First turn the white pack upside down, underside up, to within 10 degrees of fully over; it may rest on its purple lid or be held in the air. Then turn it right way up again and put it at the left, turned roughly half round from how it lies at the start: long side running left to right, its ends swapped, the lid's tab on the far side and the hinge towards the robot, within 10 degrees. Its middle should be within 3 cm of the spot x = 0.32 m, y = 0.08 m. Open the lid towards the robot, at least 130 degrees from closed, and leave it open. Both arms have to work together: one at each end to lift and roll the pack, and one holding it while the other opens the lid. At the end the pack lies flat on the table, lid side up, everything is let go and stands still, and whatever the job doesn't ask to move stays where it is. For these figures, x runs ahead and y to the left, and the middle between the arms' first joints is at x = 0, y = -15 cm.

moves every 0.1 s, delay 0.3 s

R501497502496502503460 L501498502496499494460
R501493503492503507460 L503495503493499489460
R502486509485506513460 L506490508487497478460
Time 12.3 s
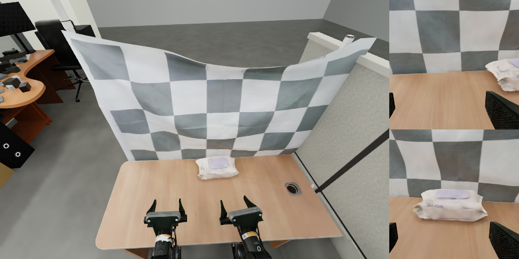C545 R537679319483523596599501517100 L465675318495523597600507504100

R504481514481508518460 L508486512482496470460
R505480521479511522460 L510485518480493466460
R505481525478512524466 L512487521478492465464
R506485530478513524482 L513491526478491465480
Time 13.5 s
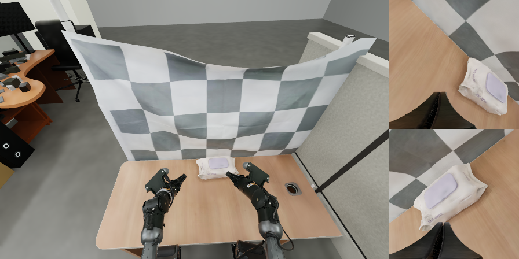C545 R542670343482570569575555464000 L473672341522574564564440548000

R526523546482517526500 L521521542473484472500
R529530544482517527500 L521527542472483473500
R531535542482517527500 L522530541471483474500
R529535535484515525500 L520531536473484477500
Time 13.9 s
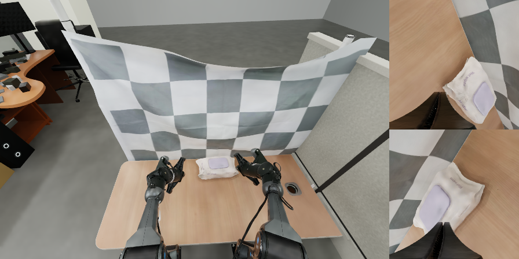C545 R550677359472579554549560437000 L479680355536582545534444575000

R525533529487514522500 L518529530476486480500
R519526521490511517500 L514523522481489484500
R514520516493508514500 L511518516485491487500
R508510509496505509500 L507509509491495492500
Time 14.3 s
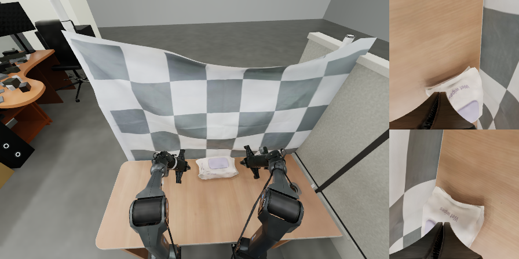C545 R559688371462581545523556420000 L484690366549582530509461592000

R504502504498502505500 L504502505495497496500
R501498502 L502498502498499497500
R500497501 L501498501
R500498501
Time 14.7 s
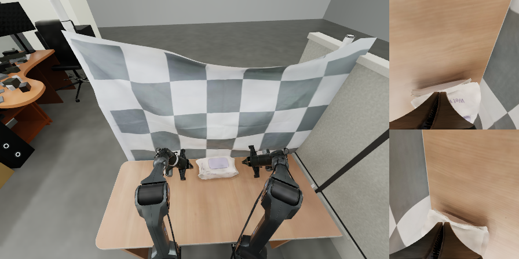C545 R563696376456579542508550414000 L487697371556580522497476597000

R501498500
hold
hold
hold
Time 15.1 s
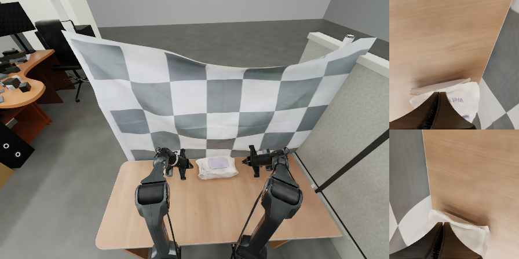C545 R563695377455579542508550414000 L488697371557579522496476597000

hold
hold
R498511500499500501500 L502508500497500500500
R497522500497499502500 L503517500494500500500
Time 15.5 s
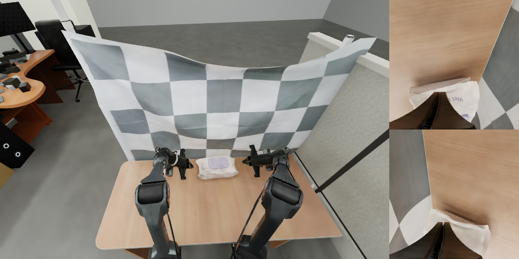C545 R563695377454579542508550414000 L488697371558579521496477597000

R493535500495499502500 L507529500491500500500
R490542499494498502500 L509537499489499500500
R489539498496499501500 L513535499489500500500
R487533499 L515531499490500501500
R484521499 L516519501492500501500
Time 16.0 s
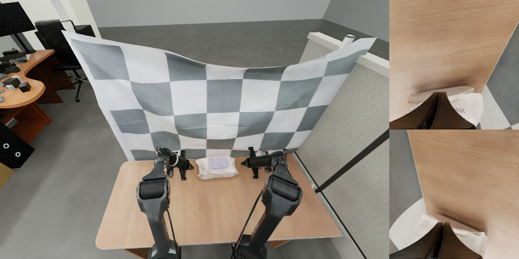C545 R562703376451579537506546411000 L489704371559580515495485599000

R482512500500498498500 L517510501494500501500
R482505500499498499500 L517504500496501501500
R483503499498498500500 L517502499
R486502494 L514501494
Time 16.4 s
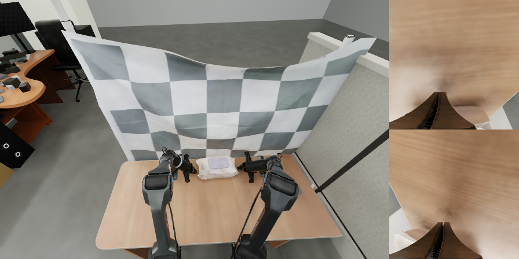C545 R557711376450579536506544410000 L493712372559580507494495600000

R486501489497499501500 L513501490
R486501478494497502500 L513501479
R486501468492496504500 L512501469
R486501456488495506500 L512500458
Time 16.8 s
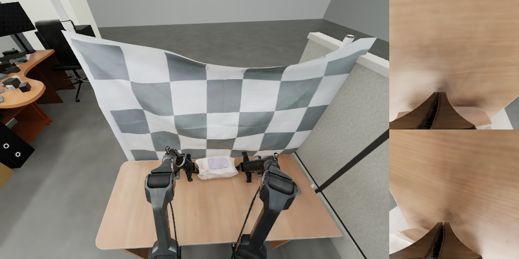C545 R556712376451580536505543410000 L495713372559581506494497600000

R487501449485494509500 L513499454500503500500
R486500460487494507500 L512499466500503500500
R486499461486494507500 L511498468500503499500
R487499459484494506500 L510498467500503499500
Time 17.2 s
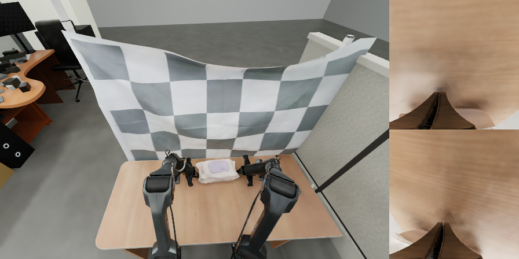C545 R556712367449581529504536407000 L496713362557582506493497600000

R490499461481495505500 L507497468500503499500
R493498467481496504500 L504497474500503499500
R498498481484498501500 L498497488501503499500
R503498494487500499500 L493496499
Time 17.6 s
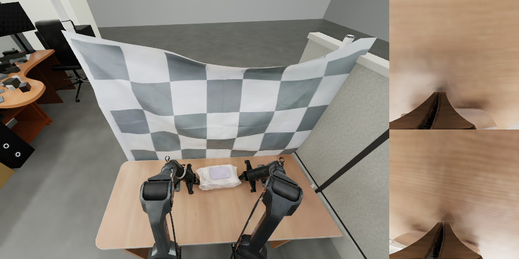C545 R557712358446582518505525403000 L496713354557582506493498600000

R503499504492501498500 L493497507
R503501508496501498500 L495497511
R501502508 L496499511
R500503507 L497501508
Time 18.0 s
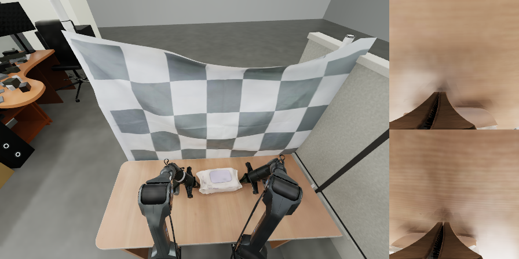C545 R558711355445583505503509400000 L496712351559581505496497600000

R499502504498499498500 L497502504
R498502504 L498502504
R497502504 L498502504
R497502505 L499502506
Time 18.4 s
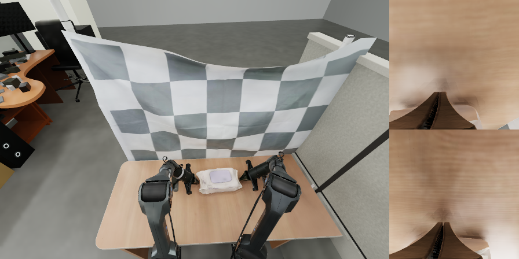C545 R558711358446584506502508400000 L495712355559580506496496600000

R498502504 L499502505
R498502501 L499502502
R498502499 L499501499
R498502497 L499501497
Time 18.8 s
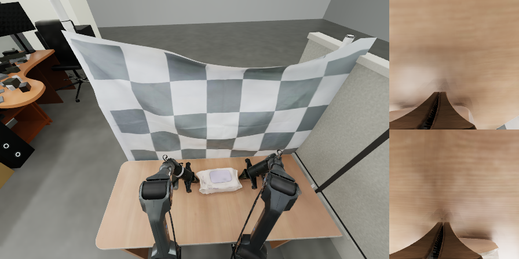C545 R558711361447584506502508400000 L495712358559580505496496600000

R498501497 L499501497
R499501497 L499502497
R499501497 L499502497
R499501498 L499501498
L499501498
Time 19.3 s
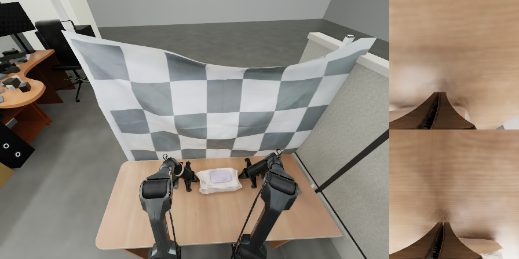C545 R558711361447584505502507400000 L495712358559580505496496600000

hold
hold
hold
R498500505501500500500 L500500502
